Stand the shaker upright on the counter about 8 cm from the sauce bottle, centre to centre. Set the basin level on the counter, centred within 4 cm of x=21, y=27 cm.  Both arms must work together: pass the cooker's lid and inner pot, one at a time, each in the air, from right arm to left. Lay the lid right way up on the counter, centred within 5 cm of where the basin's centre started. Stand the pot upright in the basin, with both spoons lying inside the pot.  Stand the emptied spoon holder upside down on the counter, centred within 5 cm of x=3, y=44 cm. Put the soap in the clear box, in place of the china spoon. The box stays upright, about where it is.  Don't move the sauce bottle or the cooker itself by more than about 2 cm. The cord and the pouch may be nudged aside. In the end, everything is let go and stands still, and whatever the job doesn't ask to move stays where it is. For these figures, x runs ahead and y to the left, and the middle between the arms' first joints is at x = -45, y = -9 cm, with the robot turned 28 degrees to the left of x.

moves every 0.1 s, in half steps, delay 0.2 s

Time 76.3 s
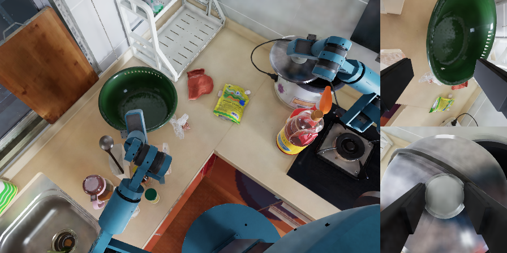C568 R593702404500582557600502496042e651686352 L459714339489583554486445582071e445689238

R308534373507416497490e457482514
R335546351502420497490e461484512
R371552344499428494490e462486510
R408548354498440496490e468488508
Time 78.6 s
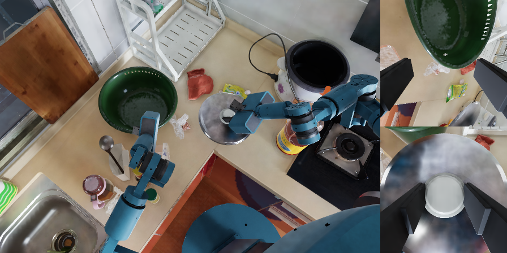C568 R537718352453582533557500582042e637681357 L473719342503579561523440576071e449696233

L550516500514536512500e515526474
L552516499515536513500e516526472
L553514500517538514500e519526472
L553510497519538515500e521526473
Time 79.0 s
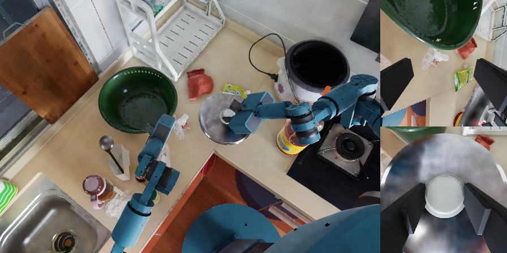C568 R537718352453582533557500582042e637681357 L484722343515572568549435558071e452701228

L554508495520536516500e522526471
L554506495522534517500e523526470
L555504494525534517500e521524468
L553500492527534518500e522524467
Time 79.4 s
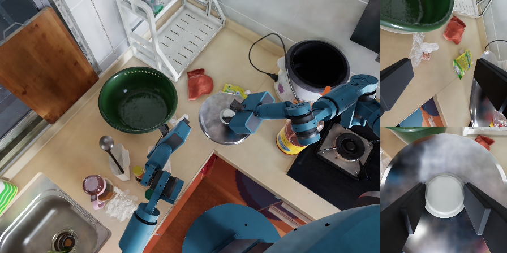C568 R537718352453582533557500582042e637681357 L496723343526563573571437530071e457707221

L548498489527530518500e524522468
L547496488527528518500e522522467
L545494487528526519500e522520467
L542490487530522520500e523520465
